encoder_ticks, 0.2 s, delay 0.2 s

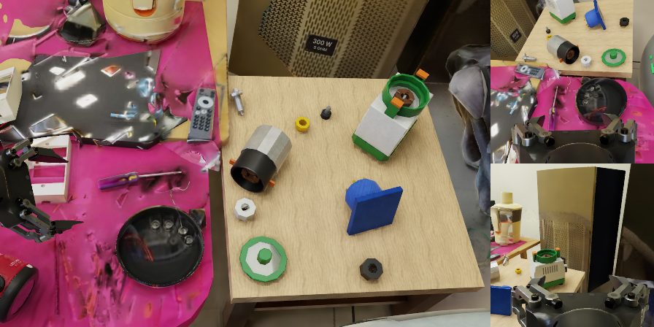R joints -94 69 103 116 26 -29 -76, 304 -467 261, 90 35 -27, 37 -93 2, 97. L joints 138 -17 -104 -115 -33 10 62, 358 320 196, 34 -57 -75, -94 -25 -23, 86. Camera 3 205 869, 50 -16 -85, -9 -99 14
980,2838,3217,3369,2348,1720,1188,97,3614,1852,866,736,1669,2157,2758,86

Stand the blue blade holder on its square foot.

980,2838,3217,3369,2348,1720,1188,97,3623,1951,895,731,1680,2135,2729,86
